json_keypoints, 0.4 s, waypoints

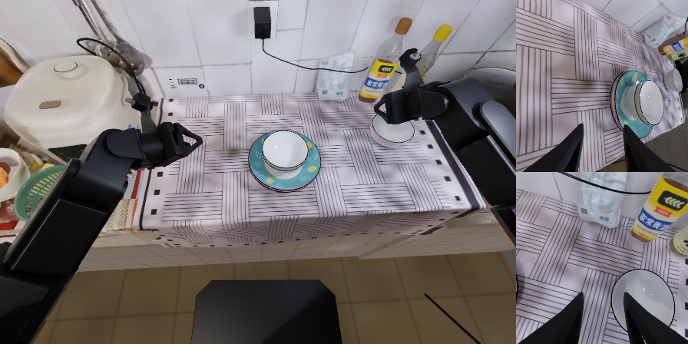R 639 -288 155, 65 16 -74, 31 -95 6, 39. L 525 175 159, 56 -53 -63, -5 -79 61, 38. Base. Camera 219 27 572, 49 0 -87, 0 -100 -1
{"right": {"points": [560.9, -307.6, 244.2, 629.6, -259.7, 153.3, 647.9, -316.1, 156.7]}, "left": {"points": [457.6, 238.8, 235.3, 523.5, 151.9, 177.3, 526.6, 197.9, 141.4]}, "base": [0.0, 0.0, 0.000]}

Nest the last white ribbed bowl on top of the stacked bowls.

{"right": {"points": [580.9, -457.1, 180.5, 651.2, -402.0, 95.0, 660.8, -460.6, 86.2]}, "left": {"points": [457.8, 238.7, 235.1, 523.6, 151.2, 177.6, 526.8, 198.4, 140.7]}}
